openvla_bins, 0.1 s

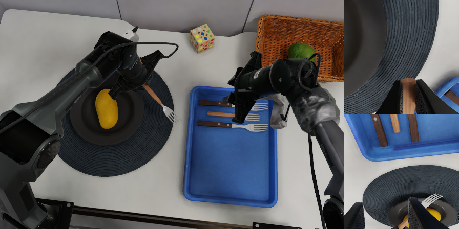R 143 -54 809, -32 8 94, -29 94 -18, 35. L -78 -83 902, 15 22 96, 75 -66 3, 12. Camera 956, 0 -32 -95

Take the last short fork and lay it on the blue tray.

132 139 145 128 131 133 91 153 137 134 123 128 113 0
